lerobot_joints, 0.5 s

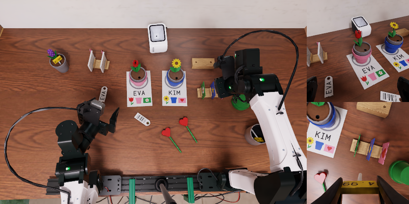R joints 3 84 77 -58 -4 -12, 340 -223 222, 40 9 -91, 28 -96 3, 38. L joints 6 33 20 -9 30 11, 266 194 217, 86 -39 -33, -42 -91 -1, 91. Camera 32 51 926, 33 -3 -94, -2 -100 3
{"right_j1.pos": 2.9, "right_j2.pos": 83.7, "right_j3.pos": 76.6, "right_j4.pos": -58.3, "right_j5.pos": -4.0, "right_j6.pos": -12.5, "right_grip.pos": 41, "left_j1.pos": 6.3, "left_j2.pos": 32.8, "left_j3.pos": 20.4, "left_j4.pos": -9.5, "left_j5.pos": 29.6, "left_j6.pos": 11.3, "left_grip.pos": 99}

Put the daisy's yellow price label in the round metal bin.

{"right_j1.pos": -12.7, "right_j2.pos": 76.1, "right_j3.pos": 71.1, "right_j4.pos": -65.4, "right_j5.pos": -9.2, "right_j6.pos": -29.6, "right_grip.pos": 0, "left_j1.pos": 6.3, "left_j2.pos": 32.8, "left_j3.pos": 20.4, "left_j4.pos": -9.5, "left_j5.pos": 29.6, "left_j6.pos": 11.3, "left_grip.pos": 100}
